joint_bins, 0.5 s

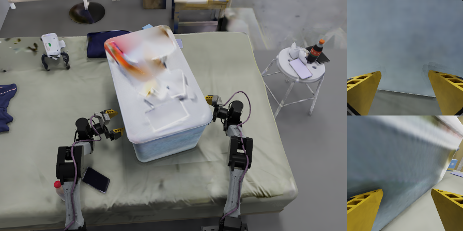R joints -12 147 105 42 -79 0, 588 -263 158, 37 93 0, 93 -37 1, 93. L joints -1 138 82 57 68 0, 538 154 138, 37 -93 1, -93 -37 -2, 94. Camera -245 -8 1354, 55 -8 -83, -8 -100 4

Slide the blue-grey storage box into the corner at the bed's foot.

142 111 95 141 117 129 255 134 158 195 88 130 130 255
